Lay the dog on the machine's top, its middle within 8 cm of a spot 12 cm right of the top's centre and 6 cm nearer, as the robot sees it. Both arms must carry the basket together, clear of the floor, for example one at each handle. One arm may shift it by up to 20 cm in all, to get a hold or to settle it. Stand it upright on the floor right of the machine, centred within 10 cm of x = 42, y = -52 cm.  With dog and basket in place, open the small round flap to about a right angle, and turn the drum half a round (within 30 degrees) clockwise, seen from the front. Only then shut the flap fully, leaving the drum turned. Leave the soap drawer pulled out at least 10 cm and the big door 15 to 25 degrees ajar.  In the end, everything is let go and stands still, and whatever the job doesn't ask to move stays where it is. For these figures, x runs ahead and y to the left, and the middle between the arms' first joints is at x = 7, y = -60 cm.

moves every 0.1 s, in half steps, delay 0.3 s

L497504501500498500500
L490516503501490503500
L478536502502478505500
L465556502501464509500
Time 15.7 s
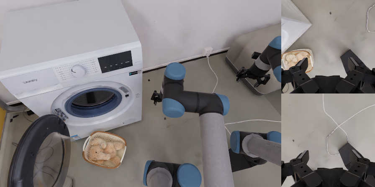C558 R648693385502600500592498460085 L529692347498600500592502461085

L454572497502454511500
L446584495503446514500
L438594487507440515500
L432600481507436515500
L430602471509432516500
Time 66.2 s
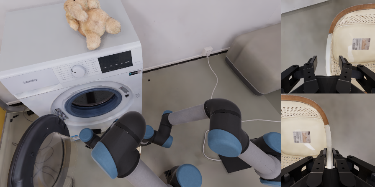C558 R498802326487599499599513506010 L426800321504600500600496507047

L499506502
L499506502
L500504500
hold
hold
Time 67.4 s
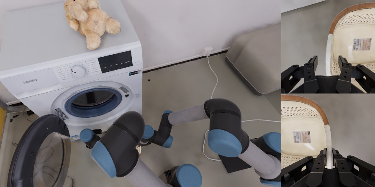C558 R498802326487599499599513506010 L426802321504600500600496507038

L499500502500500500489
L500500500500500500489
L500500500500500500489
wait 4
R500496500 L500496500
R500492500 L500492500
R504482501 L504480501
R507474505 L505472504
R509468505 L509464505
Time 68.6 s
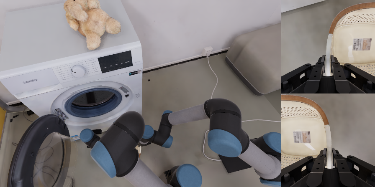C558 R498802326487599499599513506010 L426802321504600500600496507011

R509466505 L509464505
R507474503 L507470505
R512478507 L511476506
R518480509 L516478508
R524476511 L522474510
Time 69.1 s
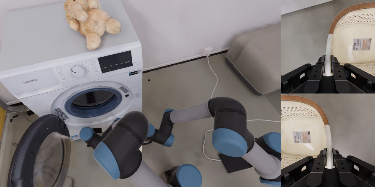C558 R500796327487599499599513506010 L427796322504600500600496507011

R524476511 L522472510
R518482509 L518476509
R520488510 L520484510
R524494511 L523490513
R531494514 L529492515
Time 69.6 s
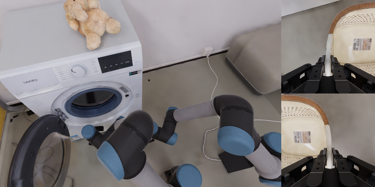C558 R504791328487599499599513506010 L431792324504600500600496507011

R530496516 L530492516
R530496516 L529492513
R529496515 L529492515
R527494513 L525492514
R527496513 L527492514
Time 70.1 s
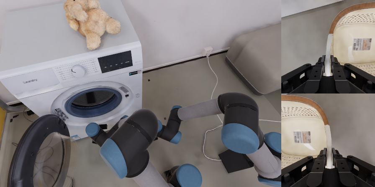C558 R510790331487599499599513506010 L437790326504600500600496507011

R527498513 L527494513
R529498515 L529494515
R529498515 L529496515
R530498516 L529494515
R531498514 L529496515
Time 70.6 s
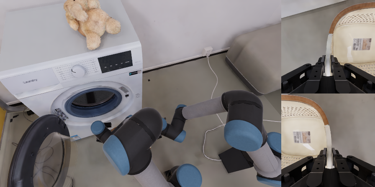C558 R516790333487599499599513506010 L444790329504600500600496507011

R531498514 L529494515
R527498513 L525496514
R527500513 L525494514
R527500513 L527496514
R531500514 L529494515
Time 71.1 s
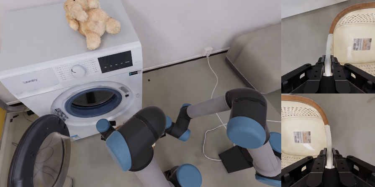C558 R523790336487599499599513506010 L451790332505600500600496507011

R530498516 L529496515
R529498515 L529496515
R529500513 L529496515
R529500513 L529494515
R527498513 L527494514
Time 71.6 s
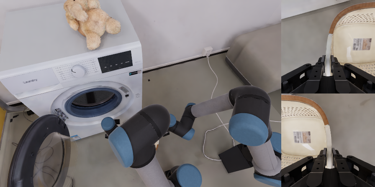C558 R530790339487599499599513506010 L457790334504600500600496507011

R527498513 L527496514
R527498513 L527496513
R529500513 L529496513
R529498513 L529494515
R531498514 L529496515
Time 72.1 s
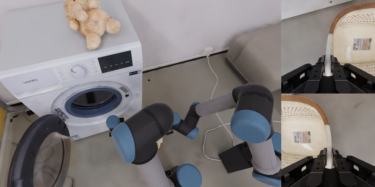C558 R536790342487599499599513506010 L464790337504600500600496507011

R530498516 L529496515
R531500514 L530496516
R527500513 L527496514
R527500513 L525496514
R527500513 L525496514
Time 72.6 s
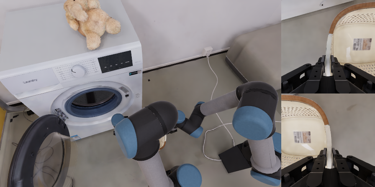C558 R543790345487599499599513506010 L471790340504600500600496507011

R529500513 L529496515
R531498514 L531496514
R531498514 L529496513
R531498514 L529496515
R529500513 L529496515
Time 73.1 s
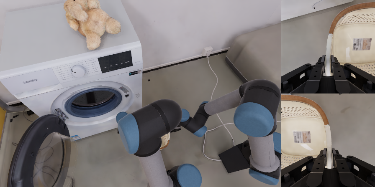C558 R549790347487599499599513506010 L477790343504600500600496507011

R527500513 L527496514
R527500513 L525496512
R527500513 L527496514
R531500514 L529496515
R531500514 L530496516
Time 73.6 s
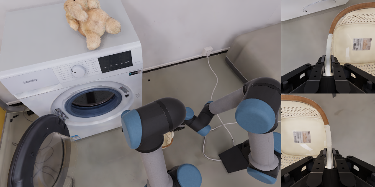C558 R556790350487599499599513506010 L484790345504600500600496507011

R531498514 L529496513
R531500514 L529496513
R529500513 L529496513
R527500513 L525496514
R527498513 L525496514
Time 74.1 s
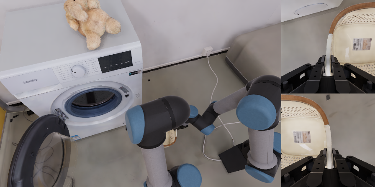C558 R563790353487599499599513506010 L491790348504600500600496507011

R527498513 L527496514
R531500514 L531496514
R531500514 L529496513
R531500514 L529498513
R531500514 L529498515
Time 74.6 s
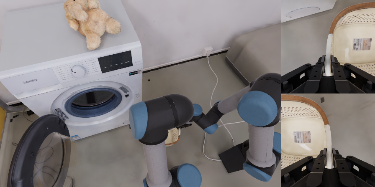C558 R569790355487599499599513506010 L497790351504600500600496507011

R531500514 L530498516
R527500513 L527498513
R527500513 L525498512
R527500513 L525496512
R531500514 L529496513
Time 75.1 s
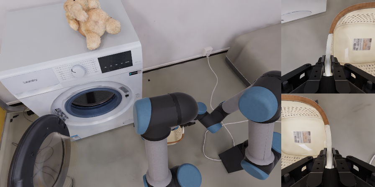C558 R576790358487599499599513506010 L504790354504600500600496507011

R532500512 L529496513
R531500514 L531498514
R531500514 L529498513
R531500514 L529498513
R528500511 L525498512
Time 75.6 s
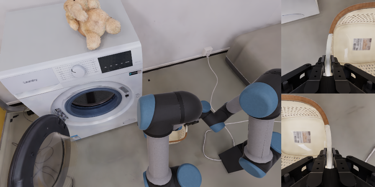C558 R583790361487599499599513506010 L511790356504600500600496507011

R528500511 L527498513
R529502513 L527500513
R531502514 L529500513
R531502514 L529502513
R532502512 L529502513
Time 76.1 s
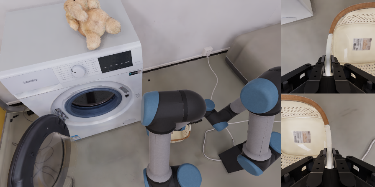C558 R589790364487599499599513506010 L517790359504600500600496507011

R532502512 L529502513
R522502509 L522500510
R521506508 L520504510
R521510508 L518508509
R522512509 L522512510
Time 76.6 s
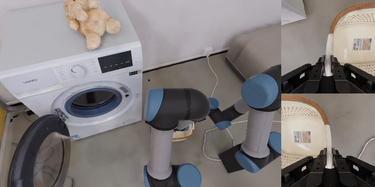C558 R596791367486599499599514506010 L524791362504600500600496507011

R518512509 L518510509
R515514506 L512512507
R511516504 L511512506
R509516504 L509514505
R509514504 L509512505
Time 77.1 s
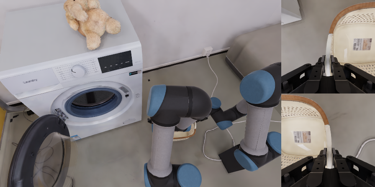C558 R600793368487599499599514506010 L528793364504600500600496507011

R507510503 L505508504
R506510502 L503506503
R504510501 L501508503
R504512501 L504510501
R504512501 L504510501
